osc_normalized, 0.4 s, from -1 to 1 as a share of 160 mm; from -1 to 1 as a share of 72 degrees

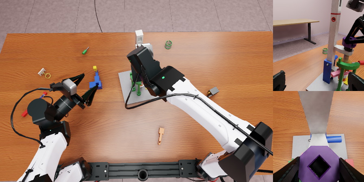R 393 0 231, 69 11 -72, 14 -99 -1, 41. L 320 207 247, 75 -66 0, -66 -75 1, 73. Camera 58 35 795, 37 -1 -93, -2 -100 1

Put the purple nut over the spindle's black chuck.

[0.006, -0.011, -0.009, -0.008, -0.003, -0.006, 1.00, 0.000, 0.000, 0.000, 0.000, 0.000, 0.000, -0.59]
